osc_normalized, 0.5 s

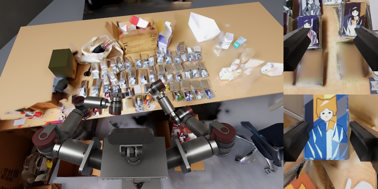R 524 -174 33, 39 -23 -89, -77 -61 -18, 50. L 486 138 131, 56 6 -82, 10 -99 0, 57. Camera -142 -46 1216, 50 1 -87, -1 -100 -2

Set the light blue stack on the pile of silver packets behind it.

[0.225, -0.024, 0.269, -0.012, 0.000, 0.468, 0.77, 0.000, 0.000, 0.000, 0.000, 0.000, 0.000, -0.41]
